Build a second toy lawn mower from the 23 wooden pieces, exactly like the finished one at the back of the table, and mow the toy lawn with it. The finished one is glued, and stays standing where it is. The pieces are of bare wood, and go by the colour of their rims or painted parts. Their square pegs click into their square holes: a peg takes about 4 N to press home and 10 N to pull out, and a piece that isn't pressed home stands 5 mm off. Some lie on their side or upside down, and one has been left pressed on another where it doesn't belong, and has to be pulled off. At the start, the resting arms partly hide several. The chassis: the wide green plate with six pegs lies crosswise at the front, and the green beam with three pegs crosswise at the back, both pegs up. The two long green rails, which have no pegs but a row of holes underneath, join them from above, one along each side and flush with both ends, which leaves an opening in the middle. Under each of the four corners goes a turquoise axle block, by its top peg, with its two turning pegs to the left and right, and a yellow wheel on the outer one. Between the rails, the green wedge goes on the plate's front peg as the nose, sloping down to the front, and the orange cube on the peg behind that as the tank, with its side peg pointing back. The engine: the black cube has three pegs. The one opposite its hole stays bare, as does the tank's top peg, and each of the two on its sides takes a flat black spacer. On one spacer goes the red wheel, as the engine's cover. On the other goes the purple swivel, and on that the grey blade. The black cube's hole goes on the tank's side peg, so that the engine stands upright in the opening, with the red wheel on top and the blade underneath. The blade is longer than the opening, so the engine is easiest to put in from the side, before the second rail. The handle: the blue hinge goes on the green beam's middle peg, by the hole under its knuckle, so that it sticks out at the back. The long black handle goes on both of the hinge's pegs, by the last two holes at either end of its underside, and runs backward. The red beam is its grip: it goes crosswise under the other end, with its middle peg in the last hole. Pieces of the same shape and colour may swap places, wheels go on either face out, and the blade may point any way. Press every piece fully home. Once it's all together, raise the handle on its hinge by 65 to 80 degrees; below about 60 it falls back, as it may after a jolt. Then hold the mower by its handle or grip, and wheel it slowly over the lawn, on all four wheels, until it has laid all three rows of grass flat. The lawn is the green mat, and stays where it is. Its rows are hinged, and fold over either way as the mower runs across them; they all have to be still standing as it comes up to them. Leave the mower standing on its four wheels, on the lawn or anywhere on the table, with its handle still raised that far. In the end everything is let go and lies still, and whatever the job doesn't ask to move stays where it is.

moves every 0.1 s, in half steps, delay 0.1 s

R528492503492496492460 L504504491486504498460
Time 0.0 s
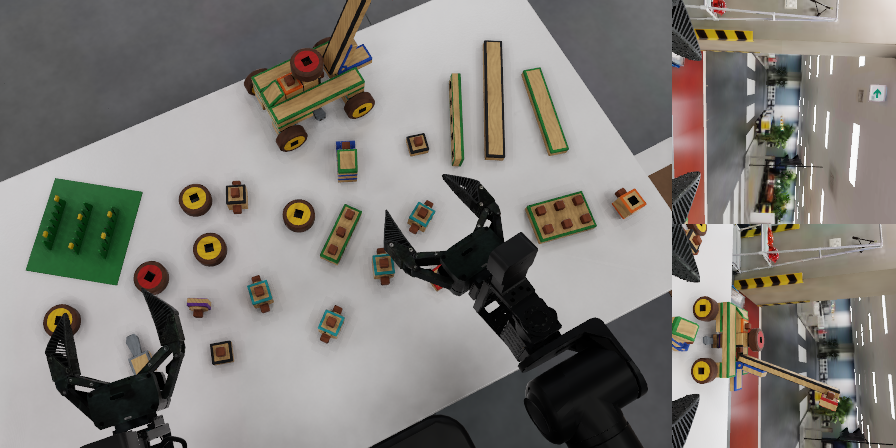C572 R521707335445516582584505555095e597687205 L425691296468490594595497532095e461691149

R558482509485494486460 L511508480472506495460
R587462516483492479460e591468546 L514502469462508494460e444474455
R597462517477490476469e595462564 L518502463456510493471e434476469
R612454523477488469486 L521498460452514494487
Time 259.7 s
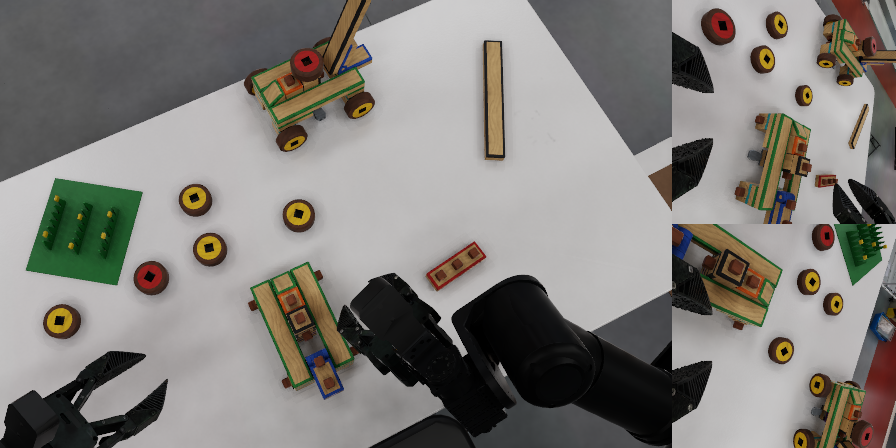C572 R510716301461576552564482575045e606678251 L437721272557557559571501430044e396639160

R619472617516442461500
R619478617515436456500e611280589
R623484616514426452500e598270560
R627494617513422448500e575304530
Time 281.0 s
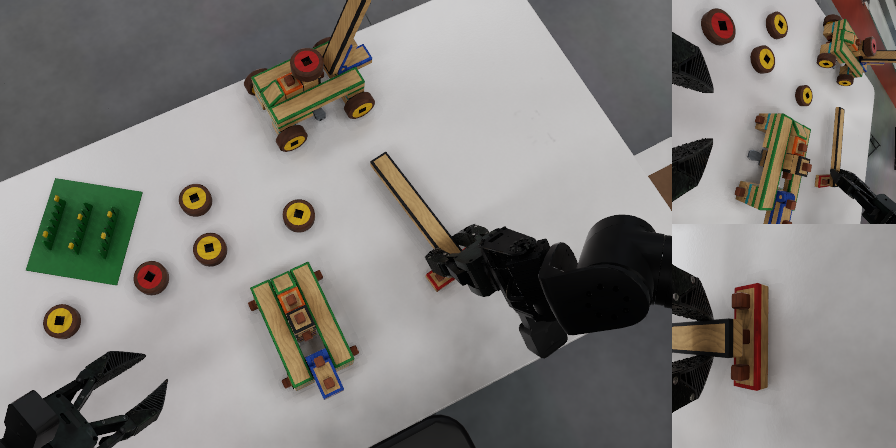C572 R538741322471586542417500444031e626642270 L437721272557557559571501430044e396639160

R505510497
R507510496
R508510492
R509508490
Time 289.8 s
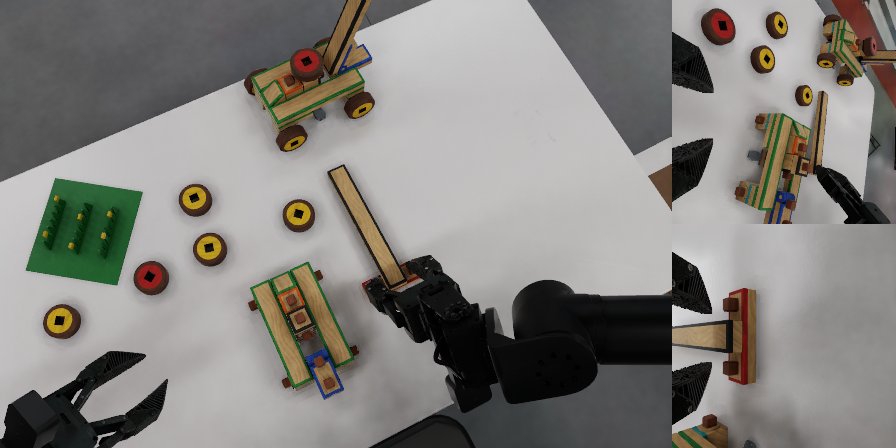C572 R518737311473579555410499457047e616658269 L437721272557557559571501430044e396639160

hold
hold
R488468489 L484506506498510516523
R477438478 L467514514496522530523
R451410465505498503500 L456508526499530543518
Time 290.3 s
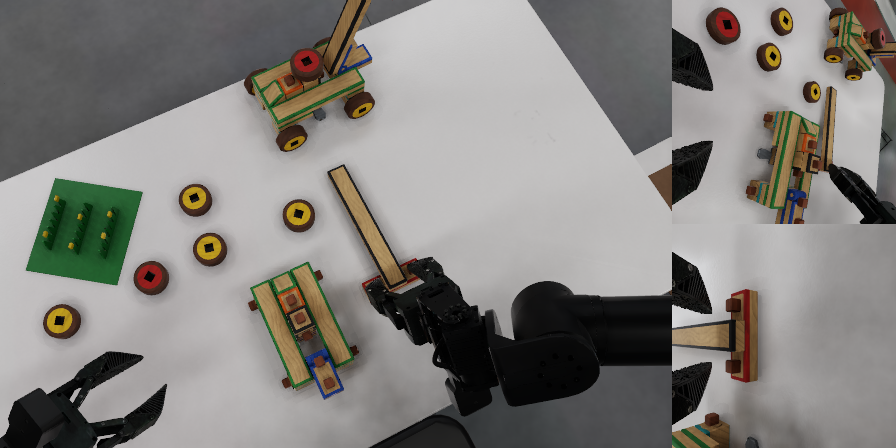C572 R517732308474580555409500457047e615659269 L434723272555565553565507424060e396640163

R439400455509498504500 L449510528497534551508
R418412432509498506500 L449510530496540557500
R407424420510498509500 L446512532497542561500
R399470410508498508500 L446514532497542561500
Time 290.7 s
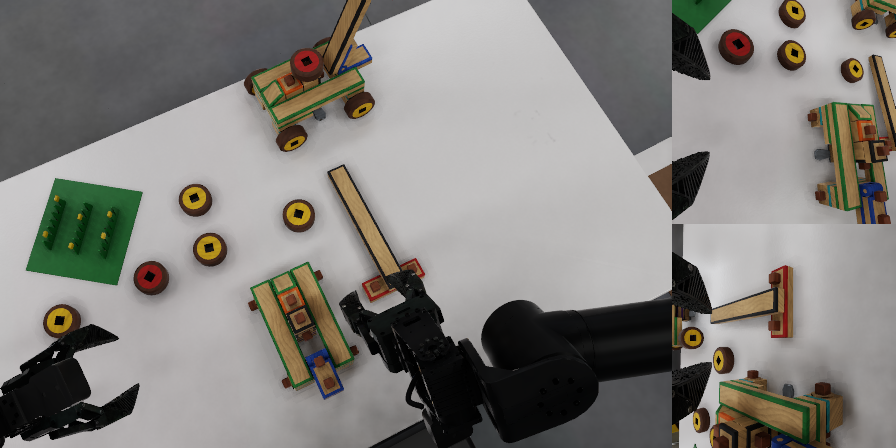C572 R504715297474575561409501459047e606666270 L423727277536586537533525409067e395642172

R401508411508498508500 L447516528495542561500
R423546422503498505500e429574447 L447518528495542561500
R444560438501498502500e452558444 L448518526495544561500
R474542466 L448520524493544560500
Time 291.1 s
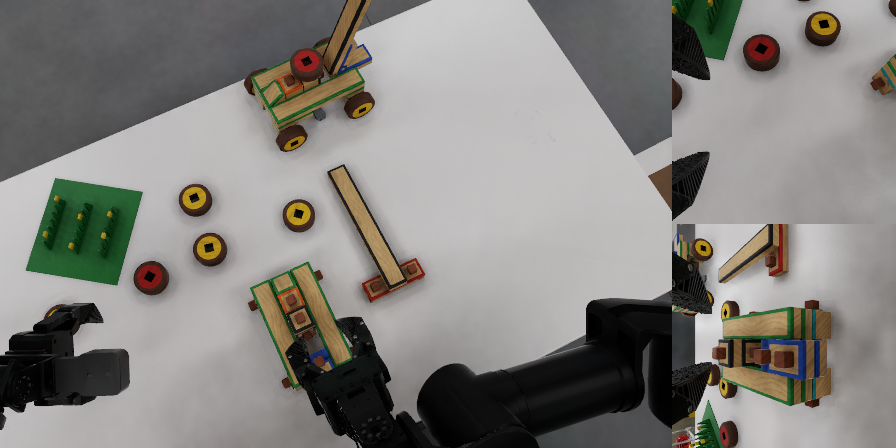C572 R489720284470570565409500458047e592679265 L411730282504596527491527404067e396644183

R492518483 L448520524493542560500e513516545
L451518522494540556500e513516538
L456522520493538552500
L459520516494532546500
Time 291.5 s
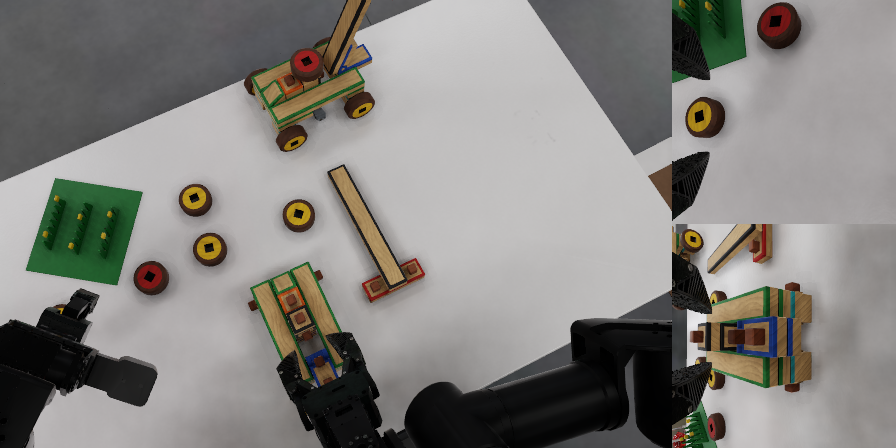C572 R488722282470571564409500458047e590681261 L400734287471592527455511412067e398646191

L463516517496528540500
Re503506488 L478510507496516522500
Re503506488 L492506500497504505500
L496500501
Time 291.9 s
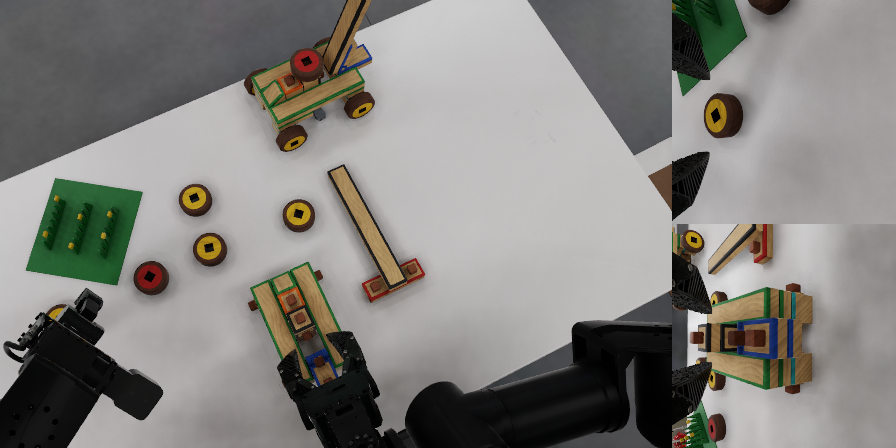C572 R488722282470571564409500458047e590682261 L396736289459587529443501418067e400647195

hold
hold
hold
hold
hold
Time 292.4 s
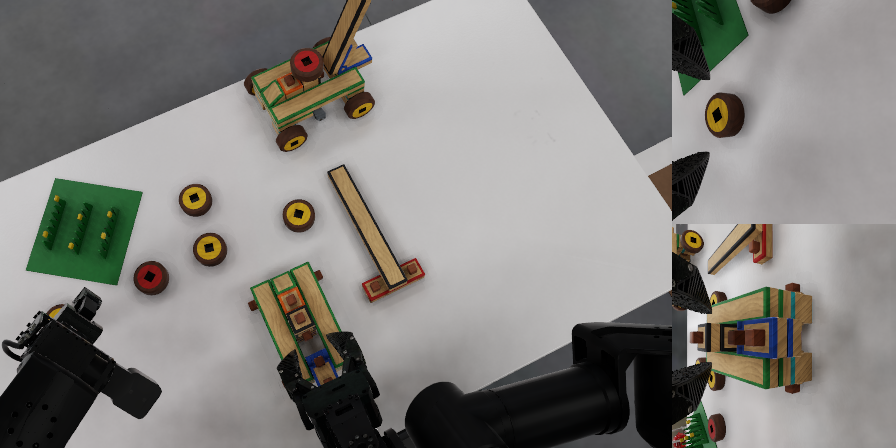C572 R488722282470571564409500458047e590682260 L395736289459587529443501418067e400647195

hold
R493512513 L495514505
R487524528498500501500 L490530508
R486534538 L483544510
R488536540 L479550511
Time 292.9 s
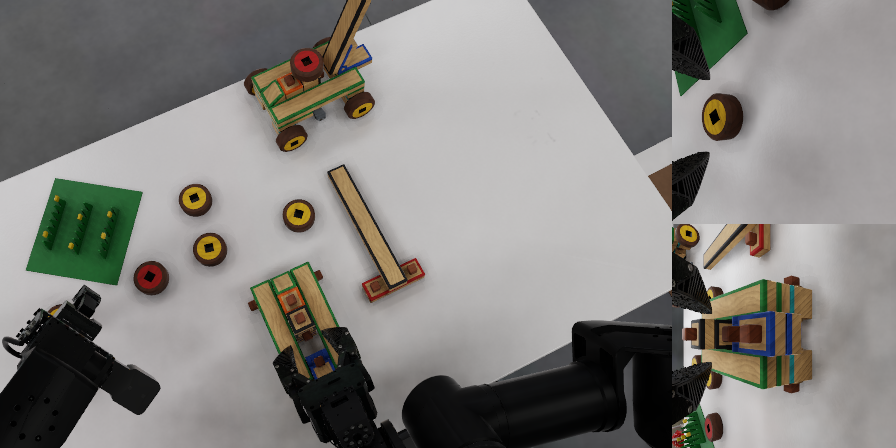C572 R485726286469571563410499457047e589682260 L394740291459587529443501418067e401648197

R490528530 L482538508
R494518523 L489526503
R497508514 L495516503
R499504510 L498510501
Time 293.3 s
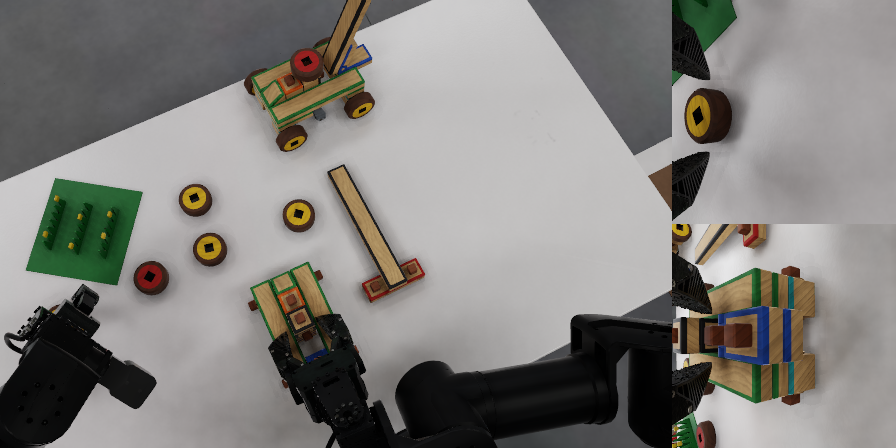C572 R484731290470571563409499458047e588682261 L391746293459587529444501417067e402650199

R499500506502500500460 L498504500500502500460
R499500504500500500460 L500504498500502500460
R500502502500500500460 L500502498500502500460
R500502500500500500470e500504494 L498502500500500500460
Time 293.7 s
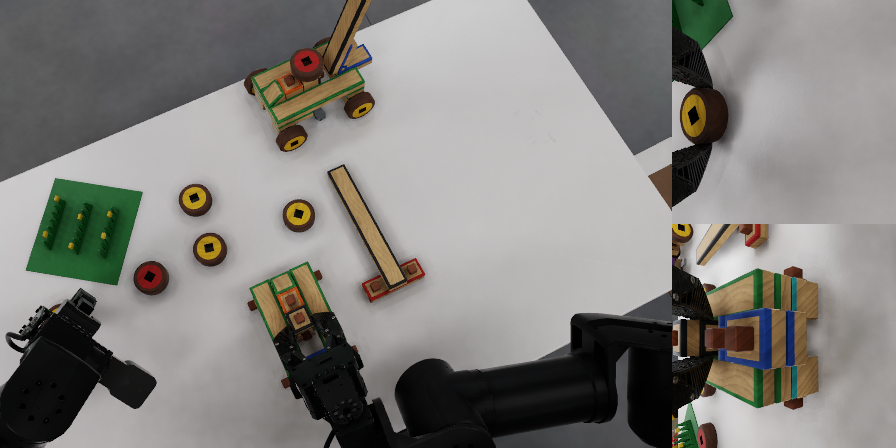C572 R484730291469571564409499458031e588682261 L391746293459587529443501418051e403650200

R500502500500500498470 L498502500500500500460
R500502500500500500470 L499500498500500500460
L499500498
hold
